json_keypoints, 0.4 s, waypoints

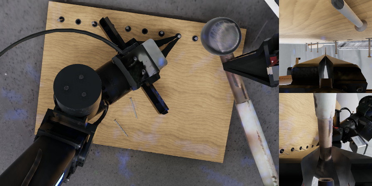R 385 -103 120, -15 87 -48, -14 46 88, 20. L 421 -18 58, 50 -79 -36, 84 54 0, 1. Camera 428 4 708, -14 5 -99, -2 -100 -5
{"right": {"points": [402.6, -207.5, 176.7, 387.9, -112.6, 102.0, 382.4, -94.3, 137.1]}, "left": {"points": [360.5, 76.8, 101.2, 429.4, -12.2, 58.3, 411.9, -23.3, 58.3]}}

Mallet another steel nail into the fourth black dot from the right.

{"right": {"points": [407.5, -191.1, 175.8, 390.7, -91.8, 109.8, 388.0, -82.6, 127.3]}, "left": {"points": [361.2, 76.1, 94.8, 429.8, -12.9, 51.5, 412.9, -23.7, 51.5]}}
